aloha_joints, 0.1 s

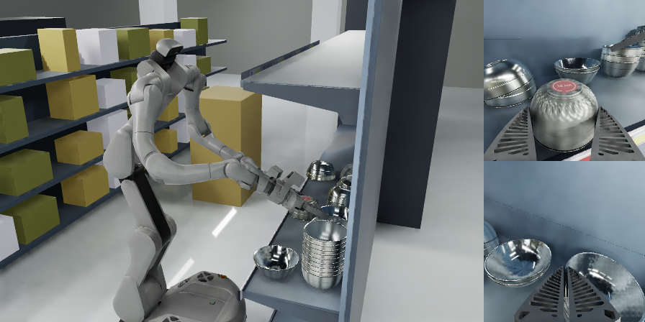R joints -32 -35 -29 -96 29 -35 -1, 733 -139 124, 82 30 -49, 42 -89 17, 3. L joints 65 23 20 -96 -16 3 2, 585 106 32, 89 -32 -33, -34 -94 0, 119. Base. Camera 944 -1667 898, -32 88 -34, 94 34 0
[1.130, 0.396, 0.349, -1.673, -0.287, 0.054, 0.030, 0.99, -0.565, -0.602, -0.510, -1.677, 0.509, -0.605, -0.025, 0.03, 0.000, 0.000, 0.000]

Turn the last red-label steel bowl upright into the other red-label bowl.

[1.118, 0.391, 0.351, -1.658, -0.286, 0.050, 0.027, 1.00, -0.565, -0.601, -0.511, -1.672, 0.507, -0.600, -0.024, 0.00, 0.000, 0.000, -0.001]
